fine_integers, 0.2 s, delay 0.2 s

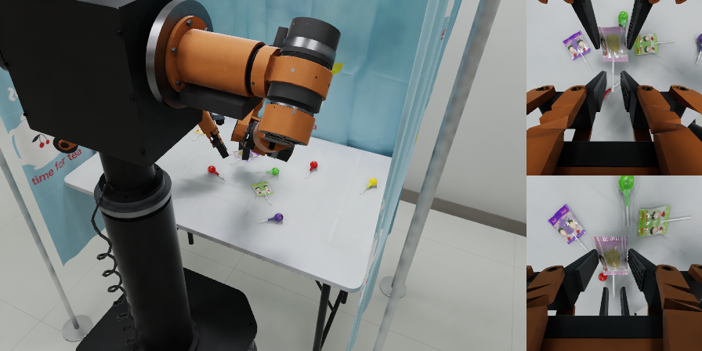R 455 -33 93, -7 9 -99, -78 -63 0, 44. L 412 17 109, 24 -29 -93, -77 -64 0, 21. Camera -544 -562 902, 71 33 -63, 43 -90 1
45459,-3289,9338,-27845,13293,1635,4361,41244,1708,10876,26580,-12492,5167,2052

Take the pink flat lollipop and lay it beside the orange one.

45479,-3747,9364,-27899,13370,1696,3234,41292,1540,10246,26539,-12585,5140,202
